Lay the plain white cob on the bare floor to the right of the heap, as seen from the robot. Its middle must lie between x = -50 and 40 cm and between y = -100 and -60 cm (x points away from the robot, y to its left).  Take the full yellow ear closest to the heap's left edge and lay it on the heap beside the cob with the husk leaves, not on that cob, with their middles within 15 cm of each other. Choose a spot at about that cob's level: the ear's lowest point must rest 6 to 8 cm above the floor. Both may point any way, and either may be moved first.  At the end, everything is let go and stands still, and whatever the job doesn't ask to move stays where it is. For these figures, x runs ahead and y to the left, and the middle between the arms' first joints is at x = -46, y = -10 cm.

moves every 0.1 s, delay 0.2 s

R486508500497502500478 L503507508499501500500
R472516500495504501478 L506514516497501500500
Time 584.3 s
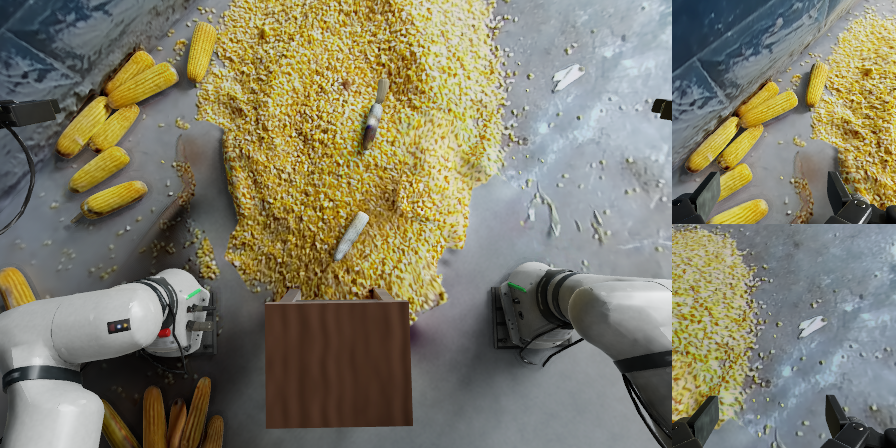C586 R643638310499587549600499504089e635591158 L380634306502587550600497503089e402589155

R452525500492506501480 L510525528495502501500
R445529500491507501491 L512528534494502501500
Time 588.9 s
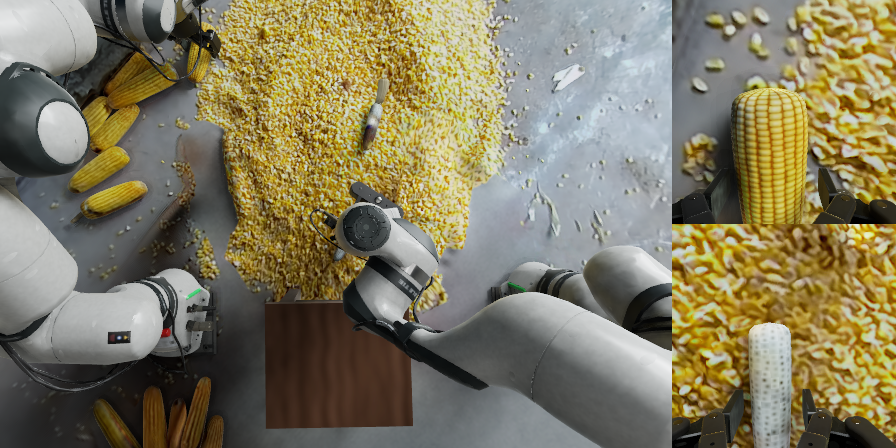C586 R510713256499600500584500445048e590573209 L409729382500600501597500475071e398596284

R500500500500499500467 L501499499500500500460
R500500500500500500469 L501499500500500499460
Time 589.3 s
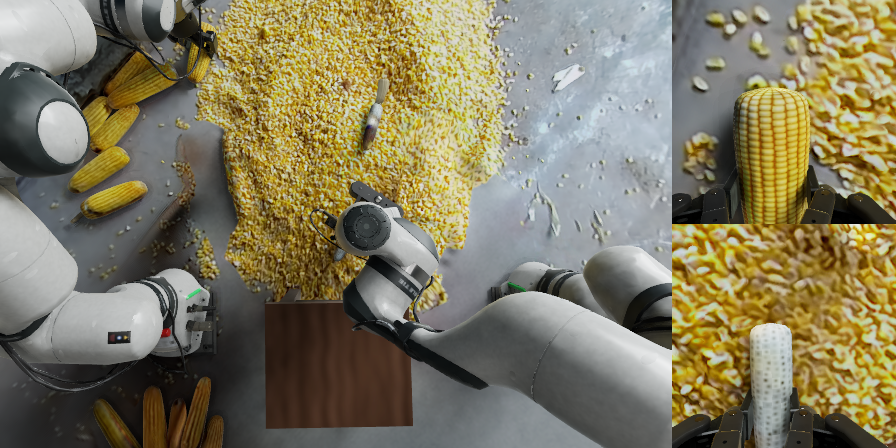C586 R510713256499600500584500446031e590573209 L409729382500600500597500475055e398596284

hold
hold
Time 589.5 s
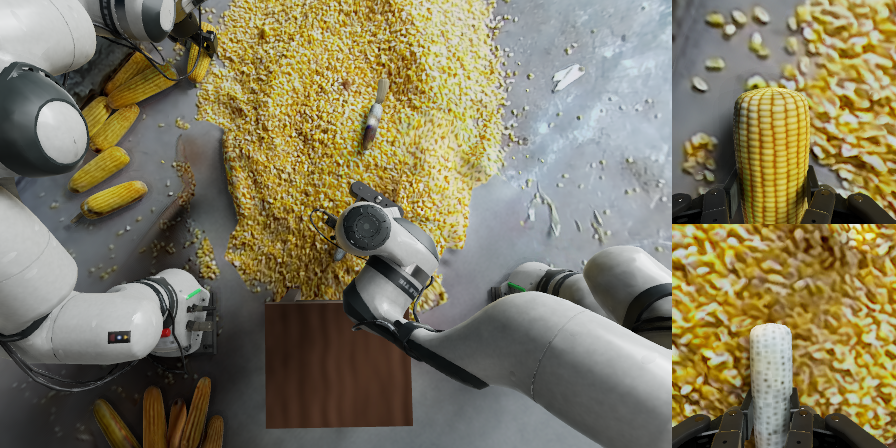C586 R510713256499600500584500446031e590573209 L409729382500600500597500475055e397596284

hold
hold
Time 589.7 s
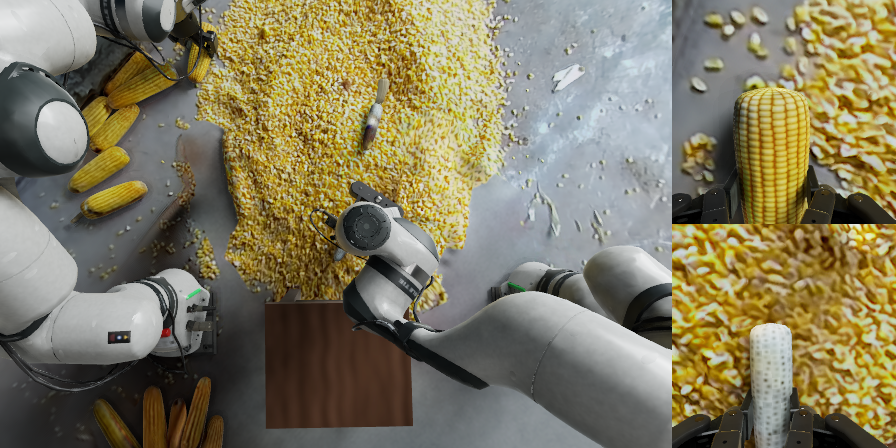C586 R510713256499600500584500446031e590573209 L409729382500600500597500475055e397596284

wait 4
R501488500 L500489500
R501476501 L500477500
R508468503 L501471498
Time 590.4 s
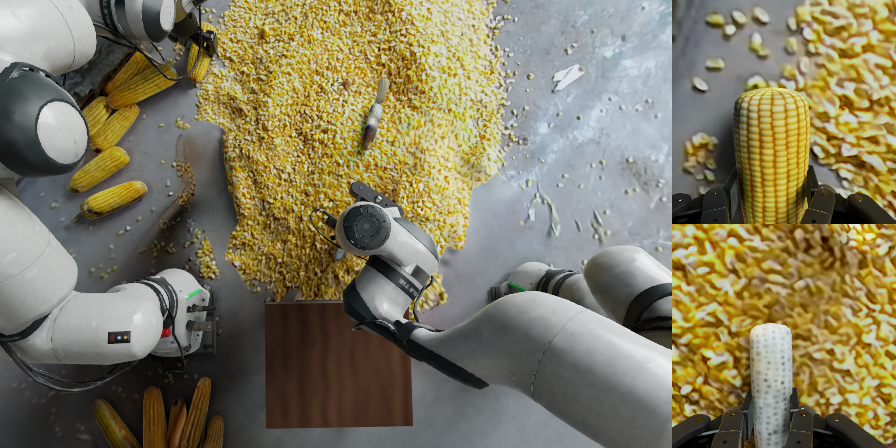C586 R510713256499600500584500446031e591573210 L409729382500600500597500475055e397595283

R514470506 L503476497
R530479517 L507476495500498499490
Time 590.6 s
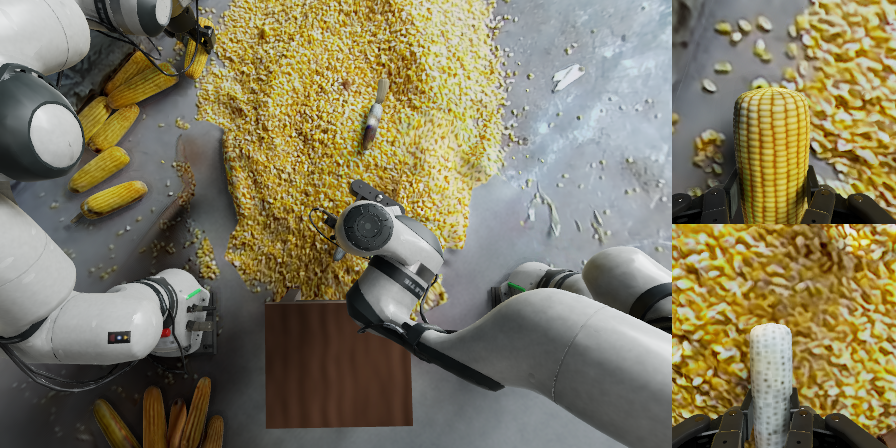C586 R510707256499600500584501446031e595570212 L408723382499600500597501475055e398593282

R541484524 L510470494500497499490
R548492529e562490577 L515460490500496499490
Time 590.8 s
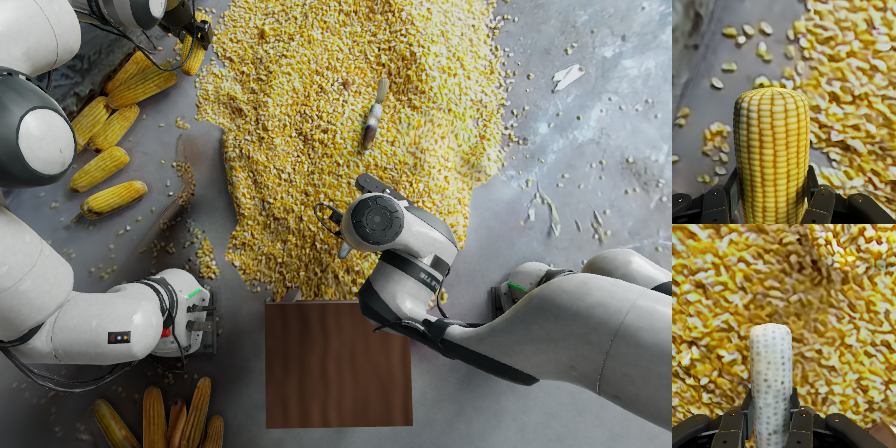C586 R513701259499600500584501446031e602567217 L409718381500600500597501475055e398590279

R533497520 L511476493
R537499525 L513479492500497500490
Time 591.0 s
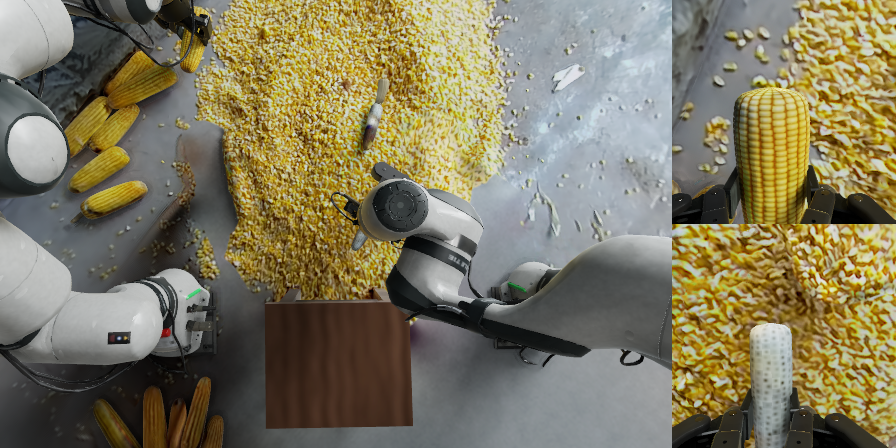C586 R522699264500600500584500446031e613564228 L411711380500600500598500478055e398587276

R547500531 L523482487500496500490
R559499536 L538473478500496500490
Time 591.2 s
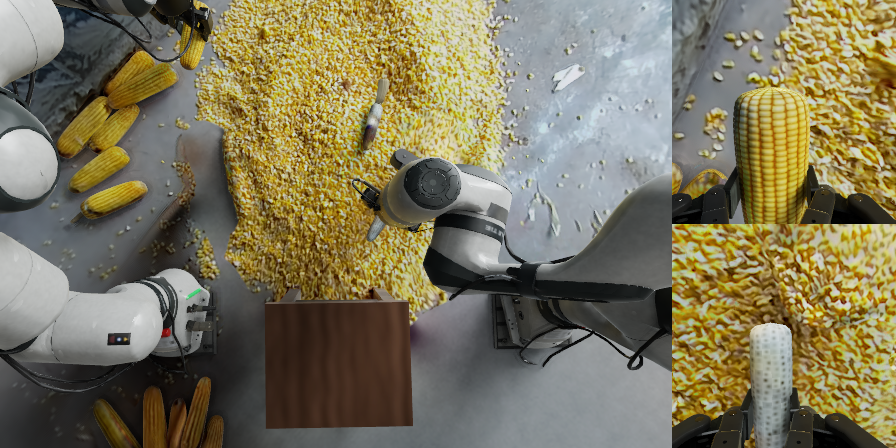C586 R530698269498600498584500446031e625564241 L414705379500600500598500480055e399583273

R561499538 L546481472499496500490
R558500536 L544494473500496499490
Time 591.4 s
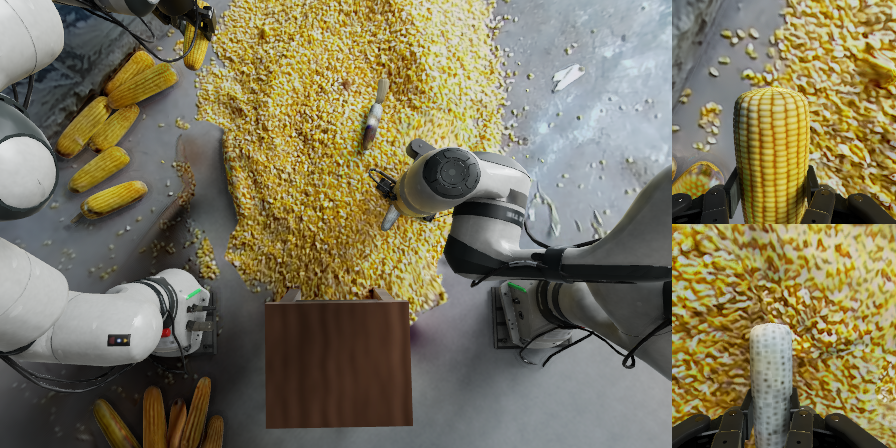C586 R540698276500600500584500445031e634565245 L419700376500600500599500483055e401581270

R555501534 L543502475500496499490
R557501534 L545500473501496500490
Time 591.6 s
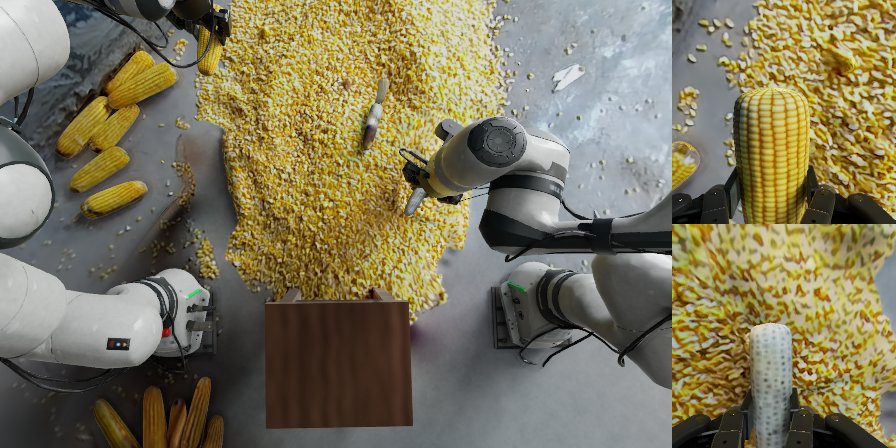C586 R553698284499600499584501445031e648567249 L429697370500600500599500486055e403577265

R559503534 L546498472500496500490
R559505533 L545499474501496500490
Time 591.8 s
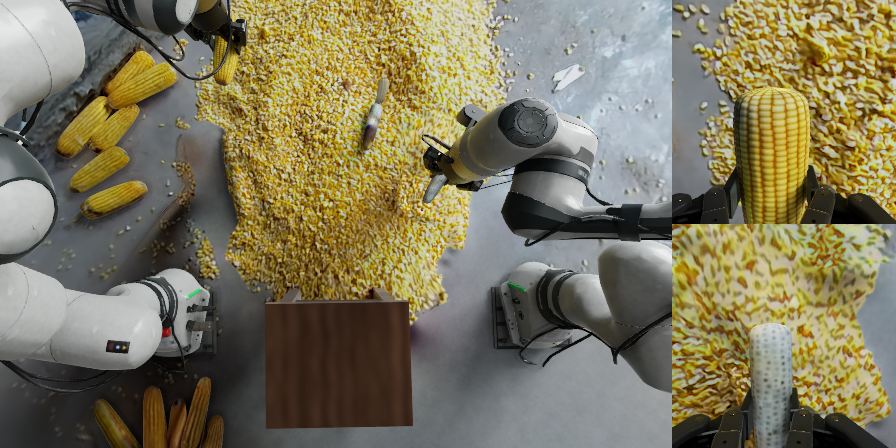C586 R564698292499600500584501445031e657569247 L438697364500600500599500489055e405576263

R559507531 L543501475500495500490
R559508530 L544501475500496500490
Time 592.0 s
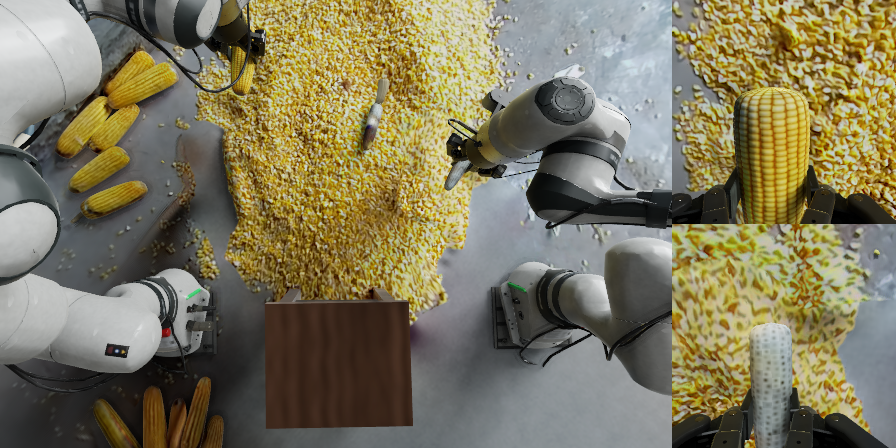C586 R577699299499600500584501445031e665572245 L448697358500600500600500491055e408574260

R560510528 L545500474500496500490
R560511528 L545499474501496500490
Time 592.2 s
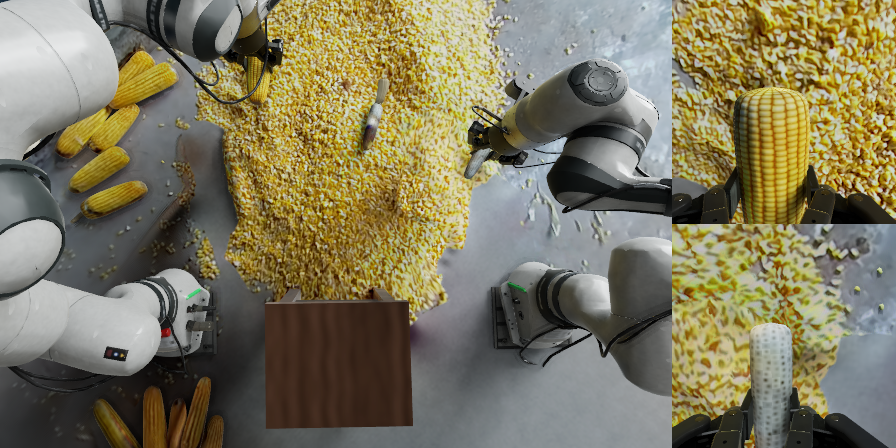C586 R589700306499600500584501445031e671574241 L458697352500600500600500495055e410574258

R561515525 L544499474501496500490
R561518523 L545500474501496500490
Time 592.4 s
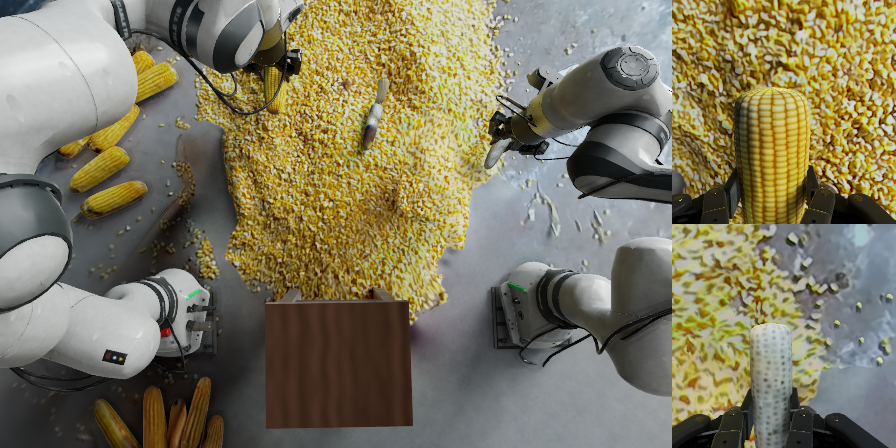C586 R602702312499600500584501445031e676576238 L467697347500600499600500498055e413574257

R560522519 L544502475500496500490
R560523518 L544504476500497500490
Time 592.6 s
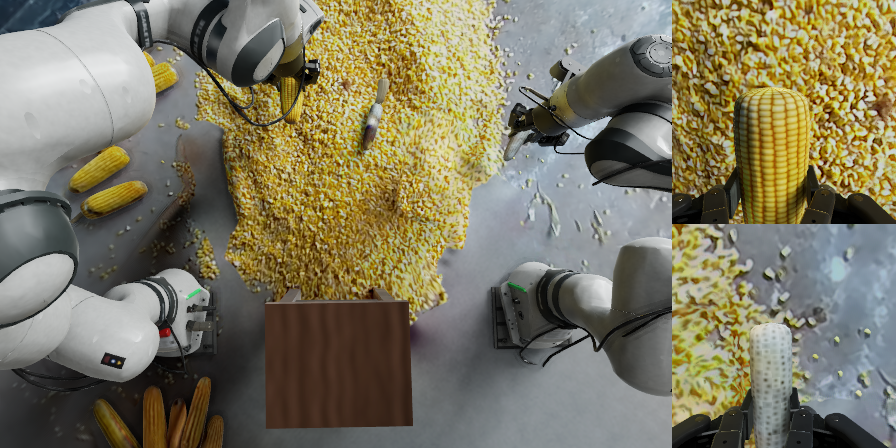C586 R615705317499600500584500445031e678577236 L477696341500600500600500501055e415573255

R558527517 L539508480500497500490
R556529518e504506514 L533511483500496500490
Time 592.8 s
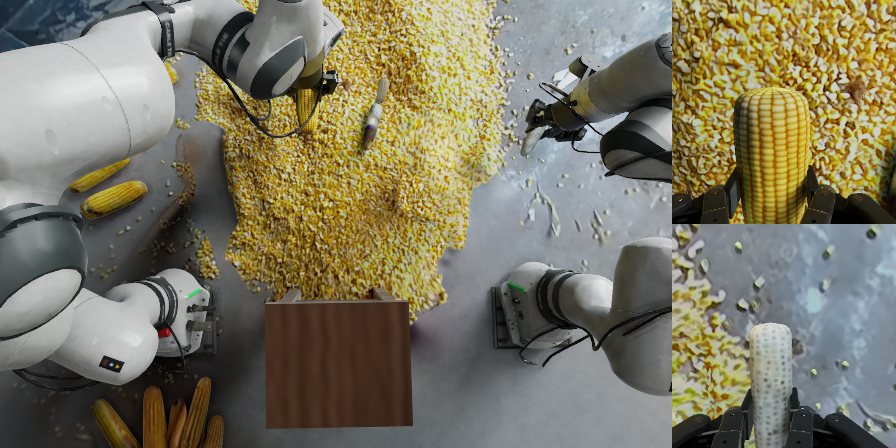C586 R628709321499600500584501445031e681579235 L486697335500600500600500503055e418574254

R540532515e503508522 L522515490500496500490
R529532513 L516519494
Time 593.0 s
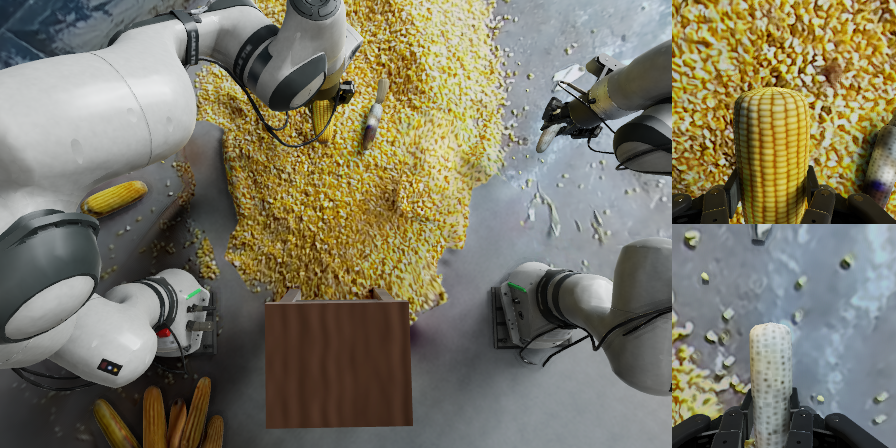C586 R640714324499600500584501445031e683580236 L494698330500600500600500506055e421575254

R513527507 L508518499
R507522505 L505515500
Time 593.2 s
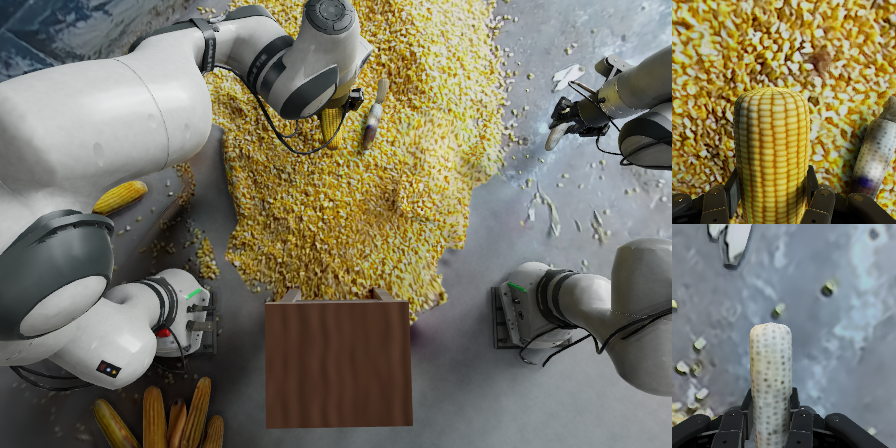C586 R648720327499600500584501445031e684582240 L498702328500600499600500508055e423576255

R503511502 L502506502
R502504501 L501501502
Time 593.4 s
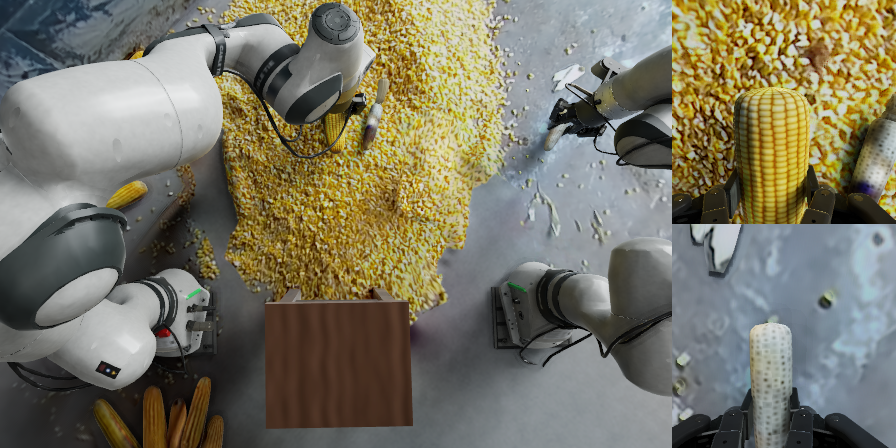C586 R650726328499600500584501446031e685585243 L499706327500600499600500508055e424578257

hold
hold
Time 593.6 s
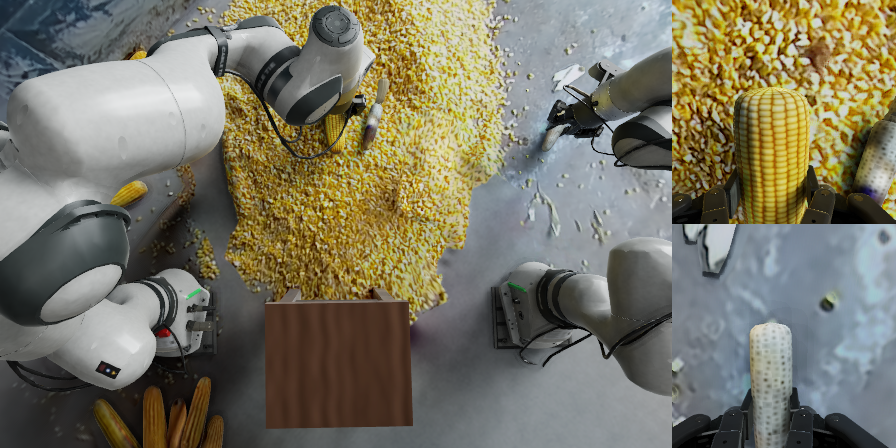C586 R650727329498600500584501446031e686586245 L499707327500600499600500508055e425578257

hold
hold
hold
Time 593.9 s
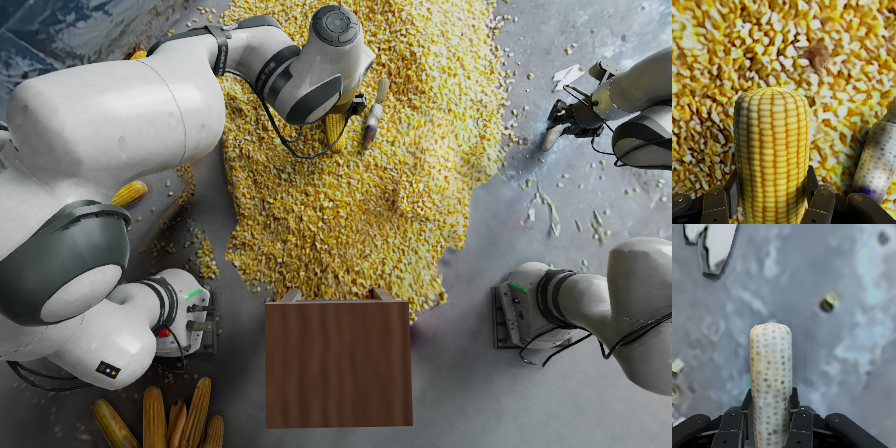C586 R651727329499600500584501446031e686586245 L499706327500600500600500508055e425578257

hold
hold
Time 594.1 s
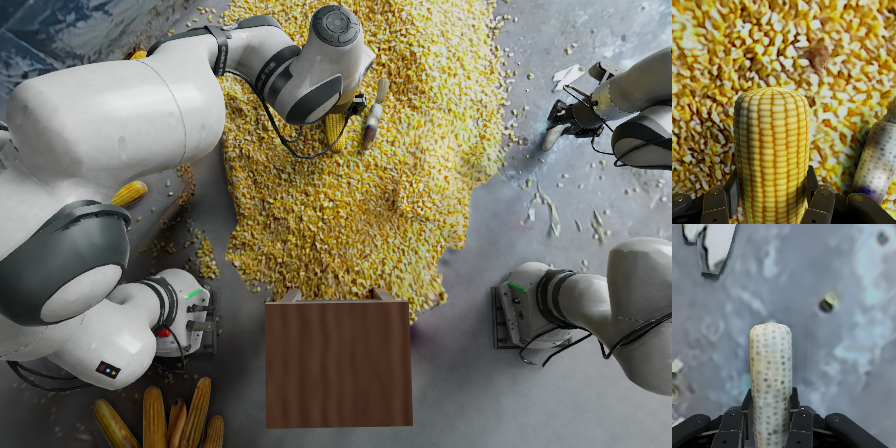C586 R651727329499600500584501446031e686586245 L499706327500600500600500508055e425578257

R500502500 L500503500
R500503500 L500506500
R500504500 L501508500
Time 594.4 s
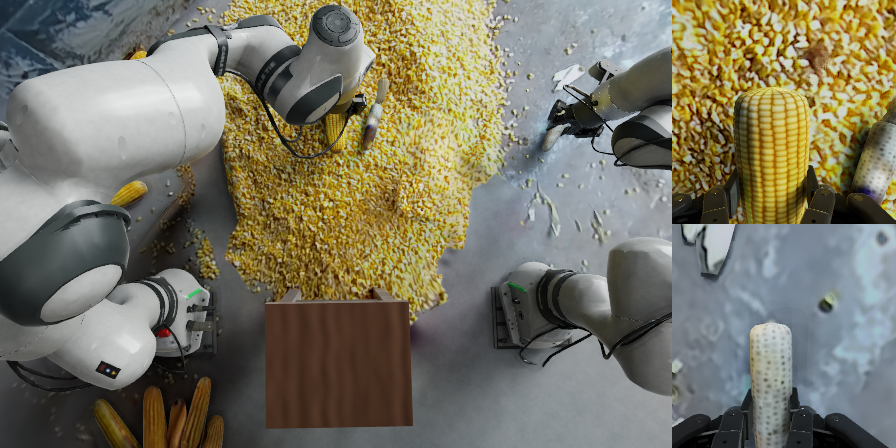C586 R651728329499600499584500445031e686586245 L499706327500600500600500508055e425578257

R499504501 L501507500
R500505501 L500506500
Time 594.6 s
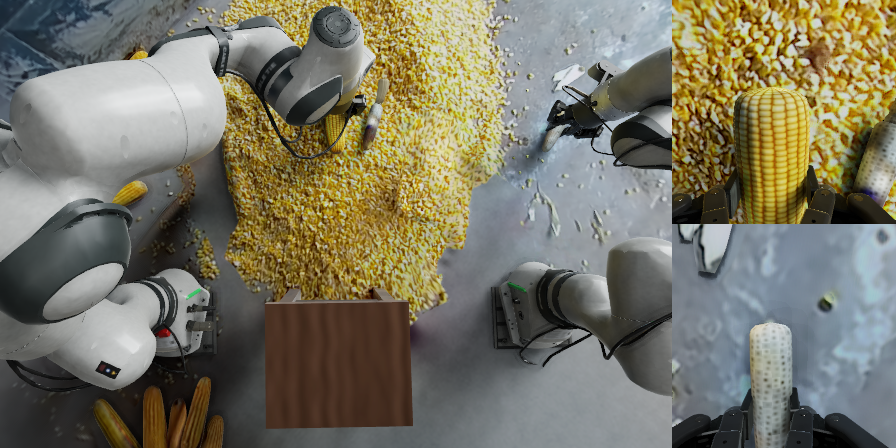C586 R651728328499600499584500445031e686586245 L499708327500600500600500508055e425579258

R499505501 L500506501
R499505501 L500507501
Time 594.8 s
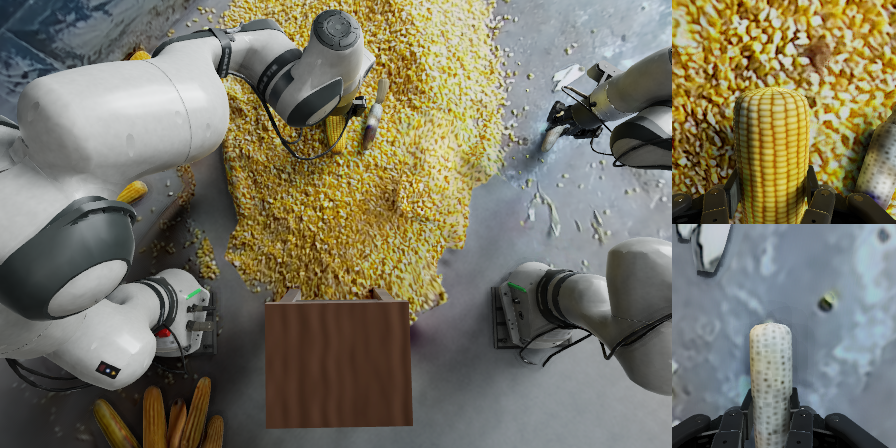C586 R651729328499600499584500446031e686586246 L500709327500600500600500508055e426579258

R499506501 L500507500
R500500500 L500500500
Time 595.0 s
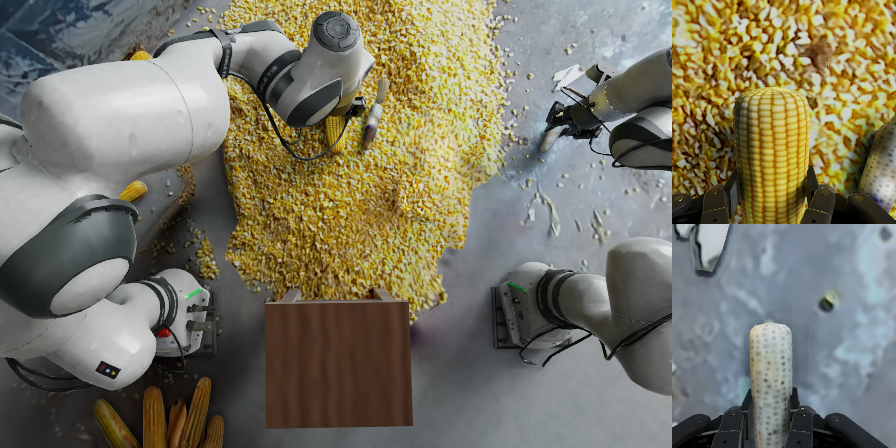C586 R651729328500600499584500445031e686587246 L499710327500600500600500508055e426580259

R500500500
hold
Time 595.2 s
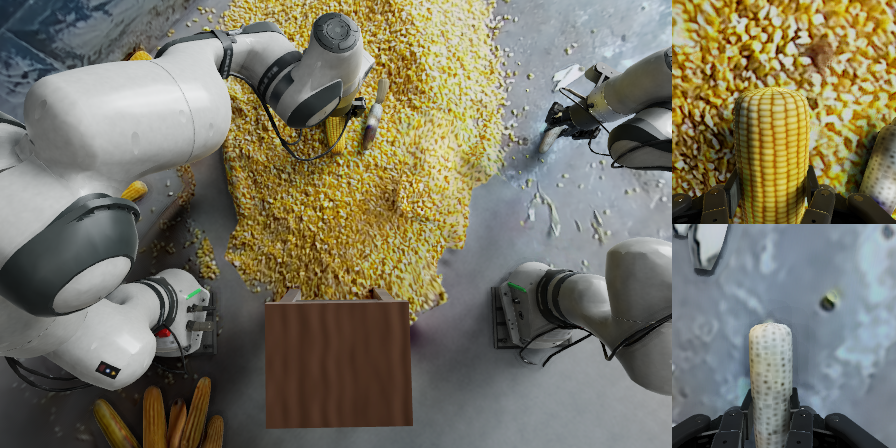C586 R651730328499600499584500445031e686587247 L499710327500600500600500508055e426580259

hold
hold
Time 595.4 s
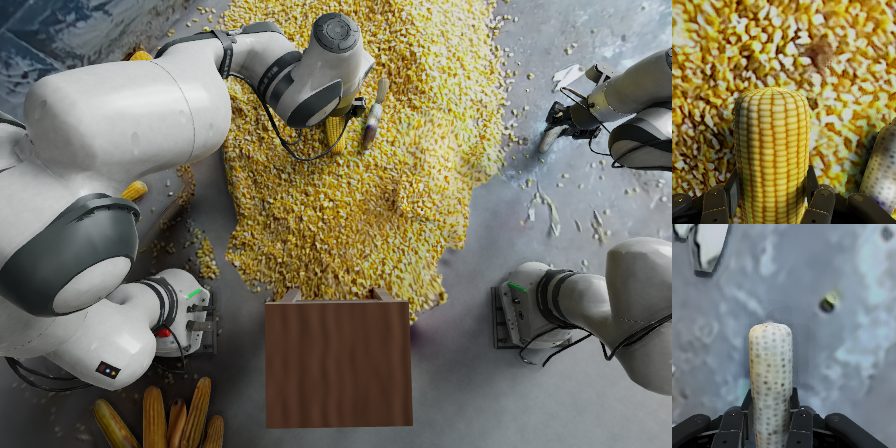C586 R651730328499600499584500445031e686587247 L499710327500600500600500508055e426580259

hold
R500500500500500500520 L500500500500500500522
R500500500500500500520 L500500500500500500522
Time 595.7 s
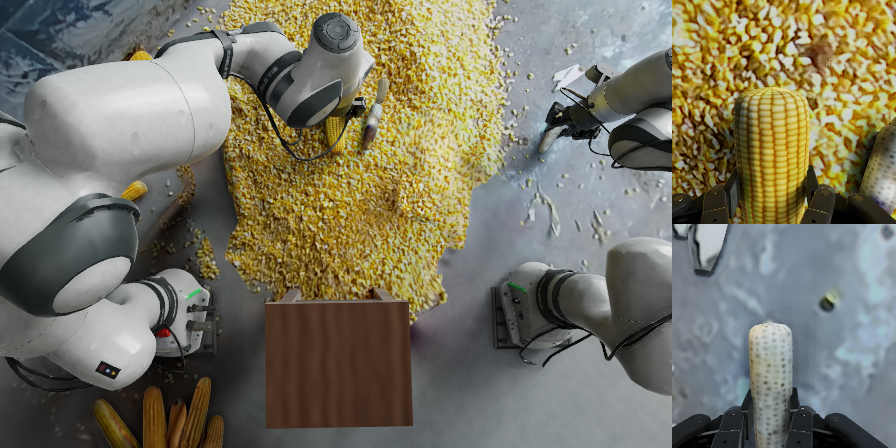C586 R651730328499600499584500445031e686587247 L499710327500600500600500508055e426580259

R500500500500500500520 L500500500500500500522
R500500500500500500514 L500501499500500500514
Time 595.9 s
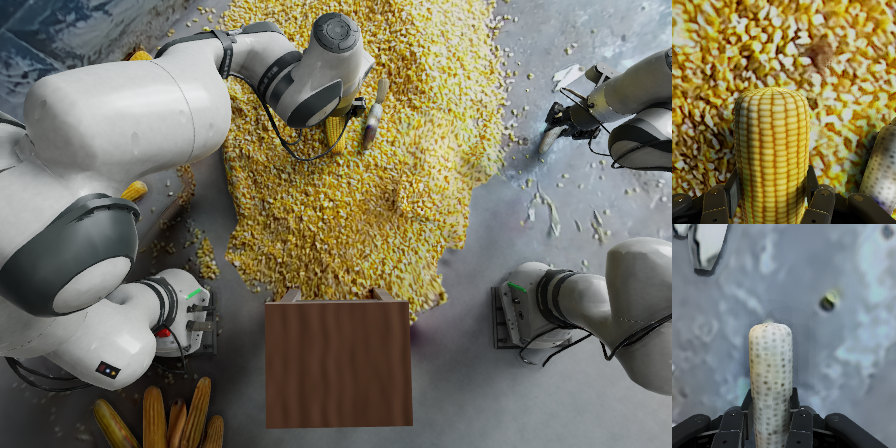C586 R651730328499600499584500445034e686587247 L499710327500600500600500508059e426580259

R500500500500500500505
hold
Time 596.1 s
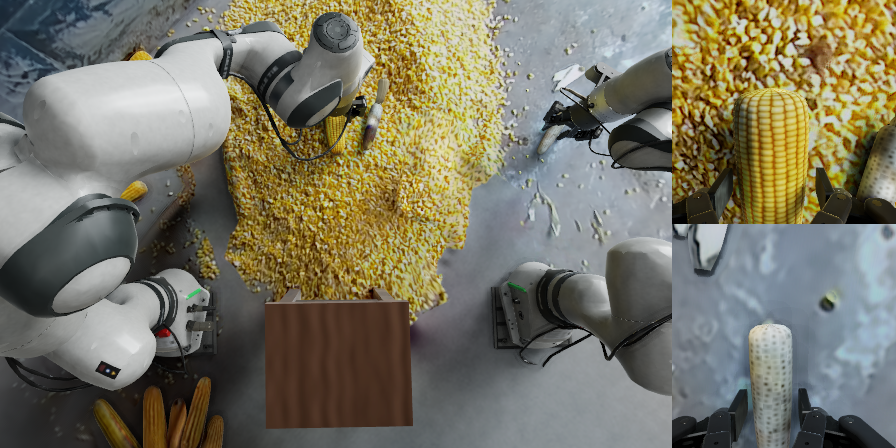C586 R651730328499600499584500445049e686587247 L500710328500600500600500508075e426580259

hold
hold
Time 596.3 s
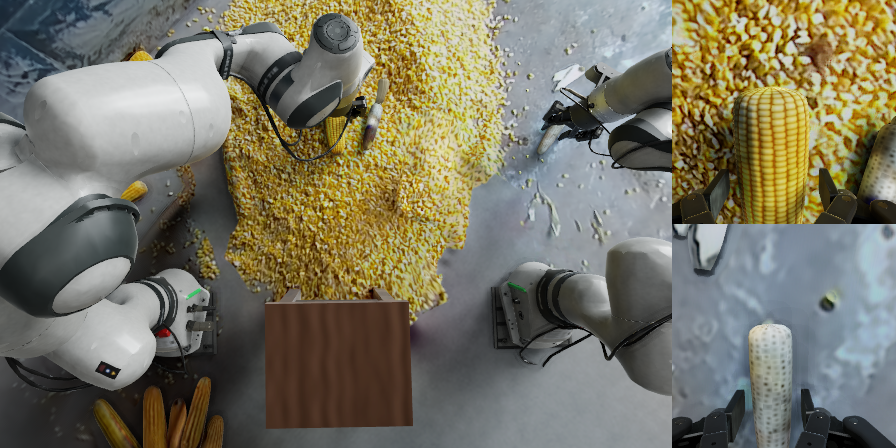C586 R651730328499600499584500446051e687587246 L499710327500600500600500508077e426580259

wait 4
R500487500 L500487500
R500473500 L500473500
R500457498499500500537 L499456499499500500513
R500451497499500499537 L499450498499500500513
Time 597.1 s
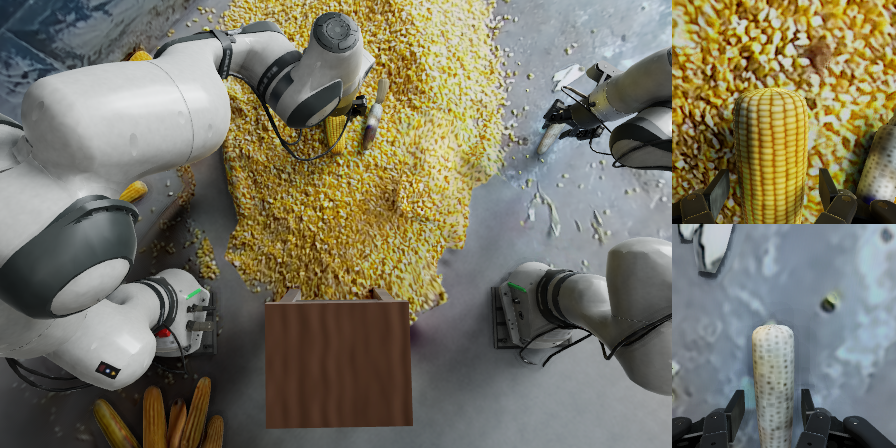C586 R651727329499600500584501445052e686586245 L500708328500600500600500509077e425579258

R499456497499500500535e477475474 L499458499499500500510
R500464497499500500525e482482478 L500466499
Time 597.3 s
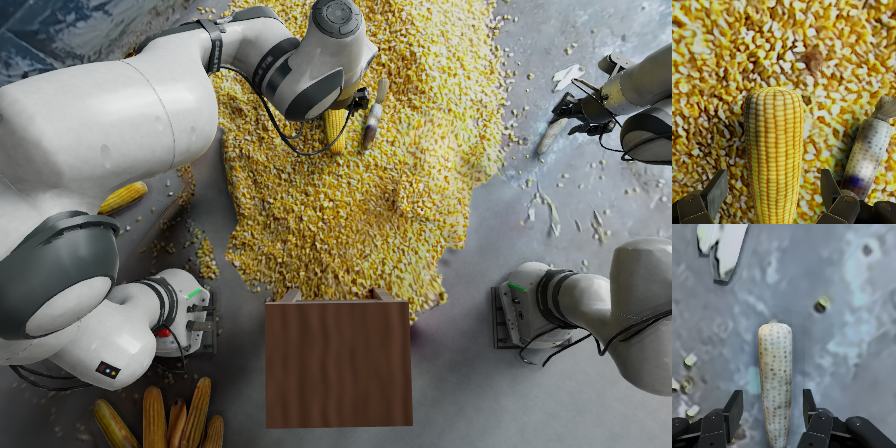C586 R651718329499600500584500445059e683582239 L500698328500600500600500509084e423576254

R500483497499499500515 L500484499
R499495498500499500506 L500495500
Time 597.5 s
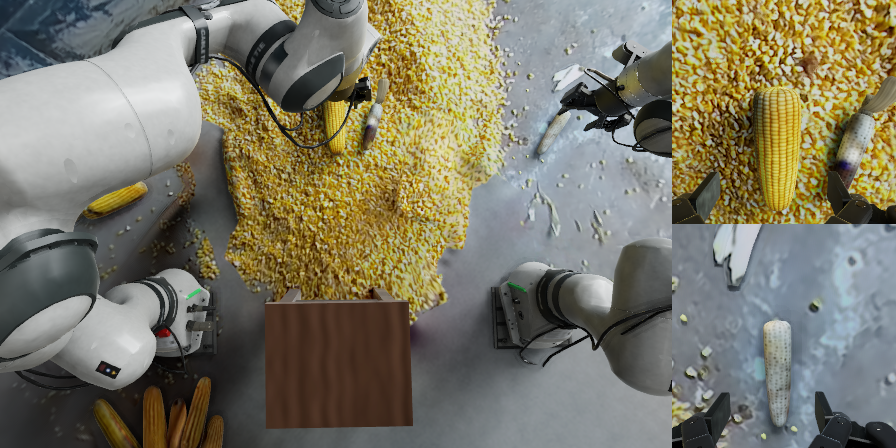C586 R651709329500600499584500445078e680577234 L499689328500600500600500509090e421573251

R499503498 L499502499
R499502500
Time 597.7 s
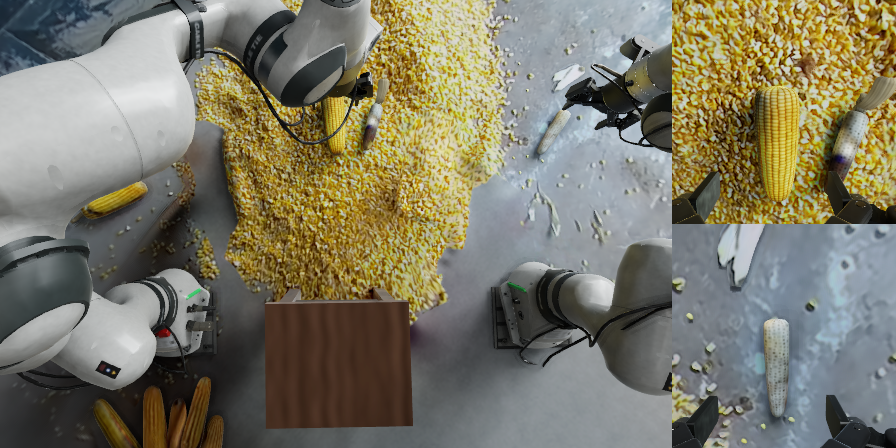C586 R651706329500600499584499445089e678576232 L500686328500600500600500509090e420573250

hold
hold
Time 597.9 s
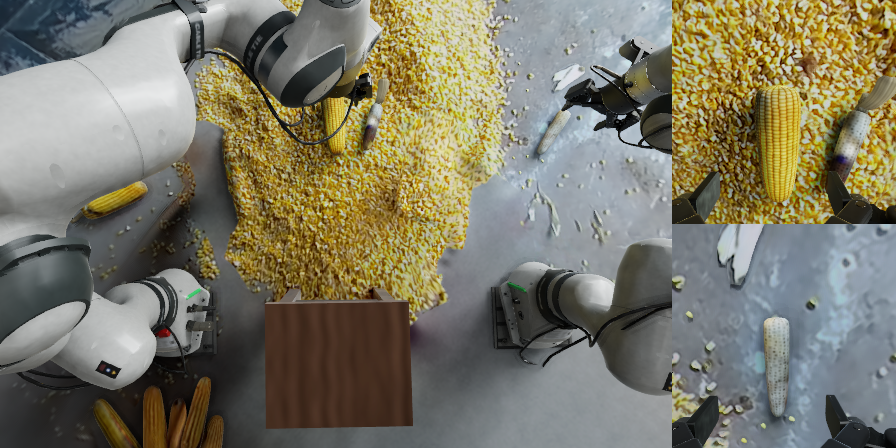C586 R651706328500600499584500446089e678576232 L499687328500600500600500509090e420573250

hold
hold
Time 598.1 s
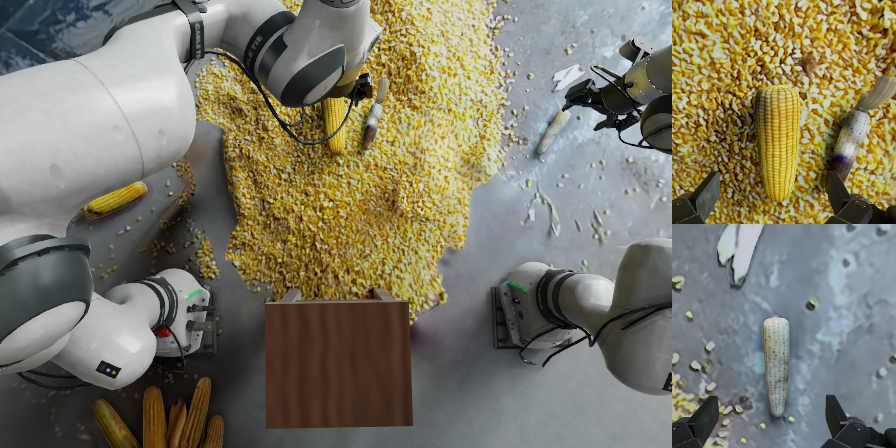C586 R651706328500600499584500446089e678576232 L499687327500600500600500509090e420573250

hold
hold
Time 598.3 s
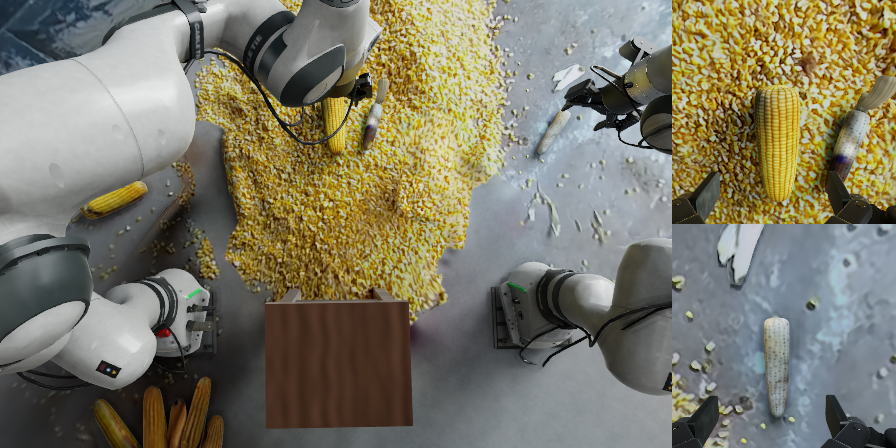C586 R651706328500600499584500446089e678576232 L499687327500600500600500509090e420573250

hold
hold
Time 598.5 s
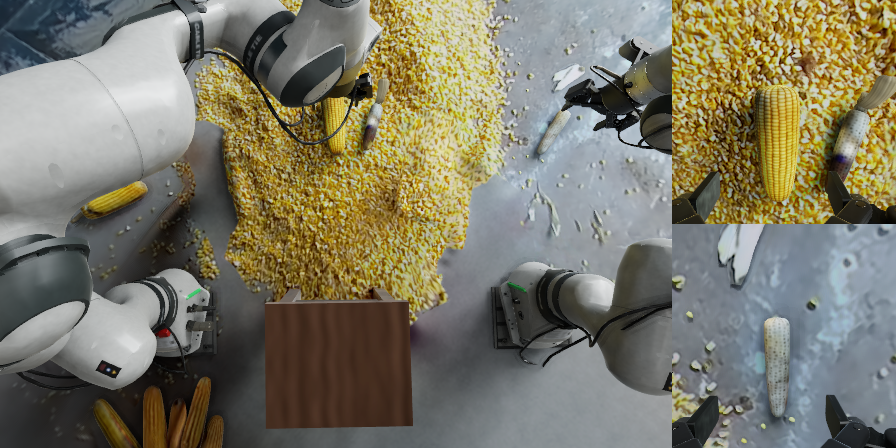C586 R651706328500600499584500446089e678576232 L499687327500600500600500509090e420573250

hold
hold
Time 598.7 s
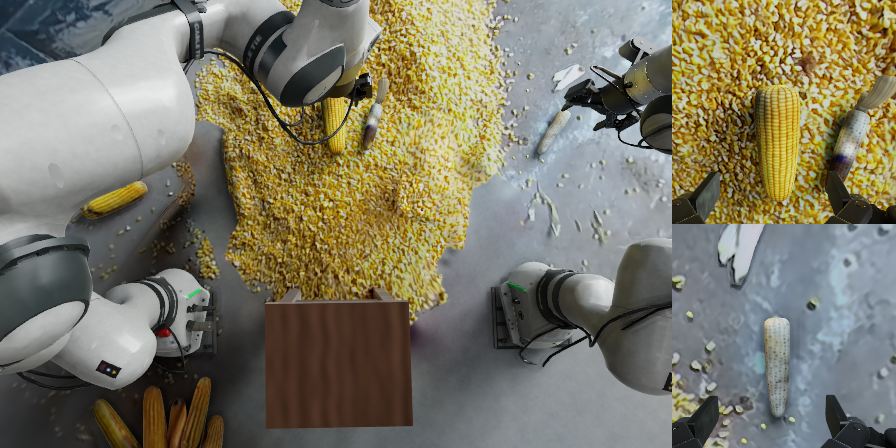C586 R651706328500600499584500446089e678576232 L499687327500600500600500509090e420573250

hold
hold
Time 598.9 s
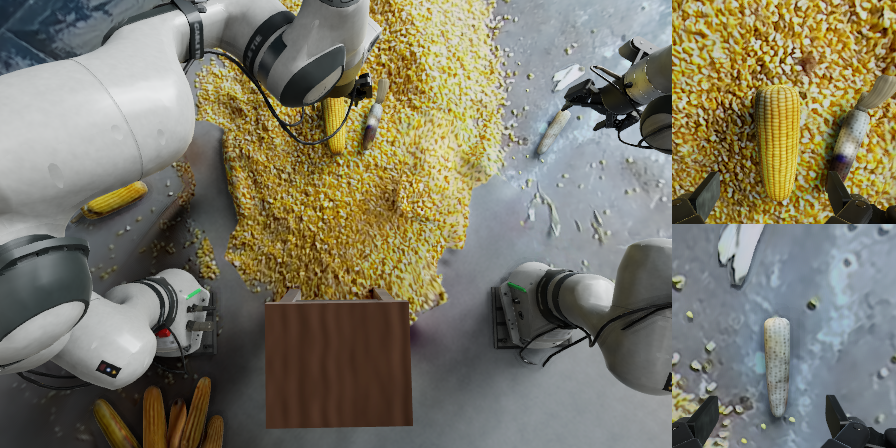C586 R651706328500600499584500446089e678576232 L499687327500600500600500509090e420573250

hold
hold
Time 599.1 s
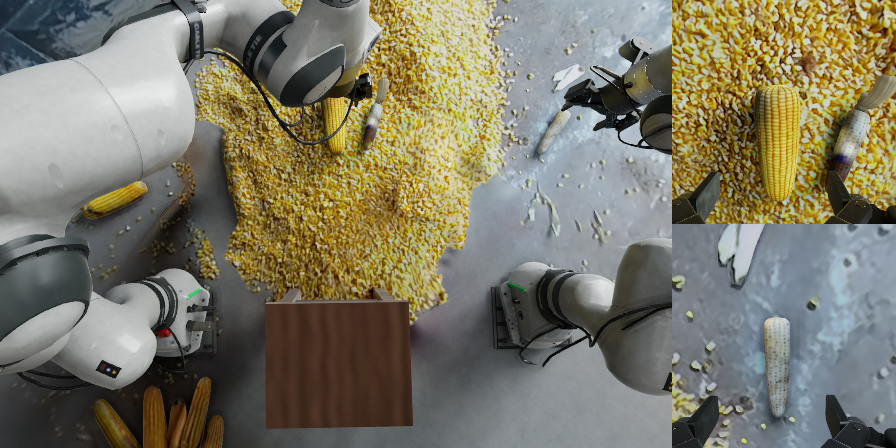C586 R651706328500600499584500446089e678576232 L499687327500600499600500509090e420573250

hold
hold
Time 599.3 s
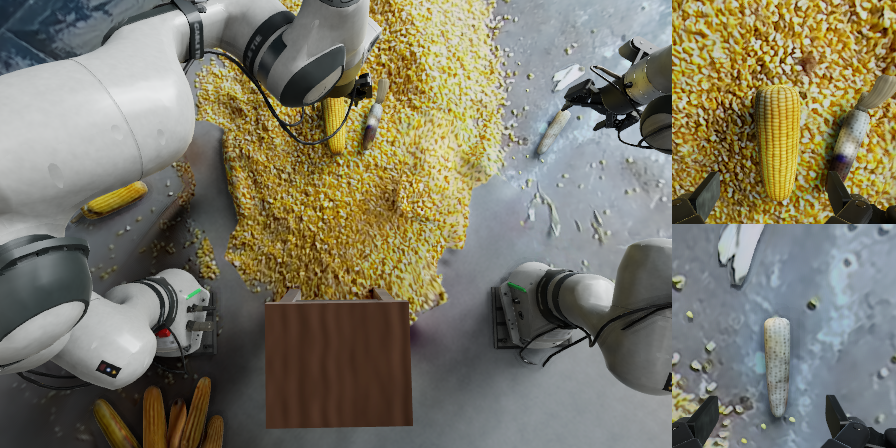C586 R651706328500600499584500446089e678576232 L499687327500600499600500509090e420573250

done
